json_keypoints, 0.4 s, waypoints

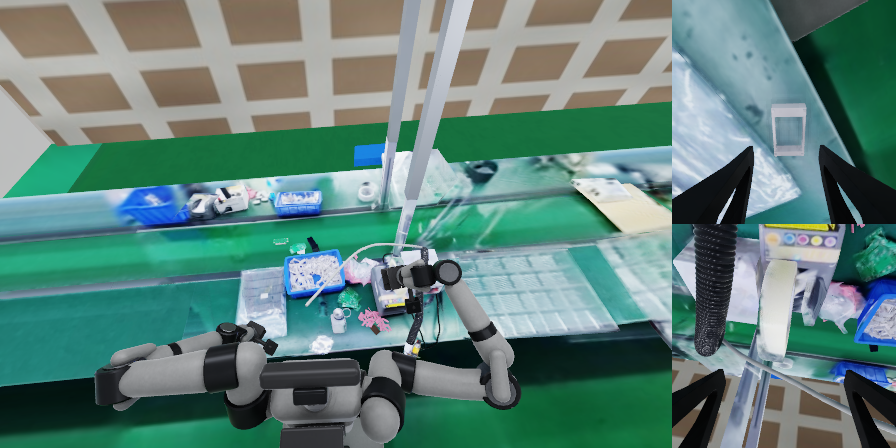R 340 -270 312, 51 -7 -86, -9 99 -13, 89. L 222 262 46, 1 0 -100, -89 46 -1, 50. Camera -117 -59 1160, 63 0 -78, -4 -100 -3
{"right": {"points": [278.5, -261.6, 415.2, 344.6, -323.9, 319.7, 334.7, -215.9, 305.0]}, "left": {"points": [221.2, 261.8, 166.0, 191.4, 277.7, 45.7, 253.3, 245.9, 46.3]}}

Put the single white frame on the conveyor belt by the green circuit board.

{"right": {"points": [278.6, -261.6, 415.3, 344.6, -323.8, 319.6, 334.6, -215.9, 305.0]}, "left": {"points": [219.7, 264.0, 154.9, 188.9, 280.3, 34.9, 250.2, 248.1, 34.8]}}
